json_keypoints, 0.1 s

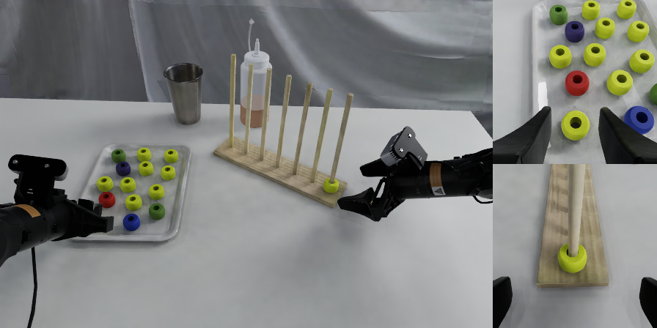R 418 -206 42, 42 70 -58, 86 -52 -1, 100. L 315 260 57, 77 -8 -63, -10 -99 0, 38. Camera -62 -20 513, 74 3 -67, 5 -100 2
{"right": {"points": [367.9, -290.7, 111.3, 366.6, -175.5, 42.8, 468.9, -237.3, 41.3]}, "left": {"points": [223.1, 269.1, 133.5, 312.5, 230.9, 57.4, 318.4, 288.7, 57.4]}}

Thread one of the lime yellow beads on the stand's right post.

{"right": {"points": [368.5, -289.2, 111.9, 366.3, -173.7, 43.8, 469.1, -234.7, 42.0]}, "left": {"points": [225.7, 267.8, 133.1, 315.3, 229.3, 57.4, 321.3, 286.8, 57.4]}}
